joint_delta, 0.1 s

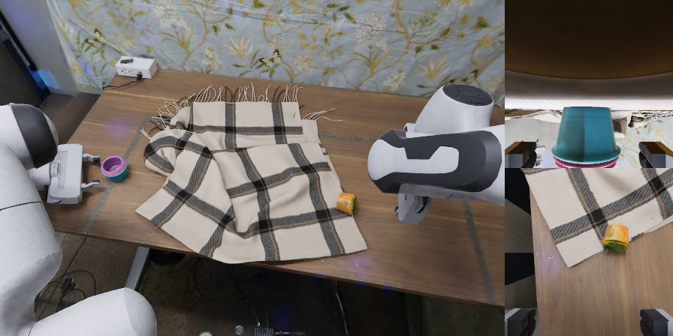R joints 15 -8 -17 -150 -4 142 -39, 429 -260 203, 0 0 -100, 100 -8 0, 78. L joints 37 58 16 -92 -71 81 20, 480 550 37, 41 -88 -25, 91 43 -1, 78. Camera -6 -2 807, 60 10 -80, 17 -99 0

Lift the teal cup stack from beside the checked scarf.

L480489494471486525510501
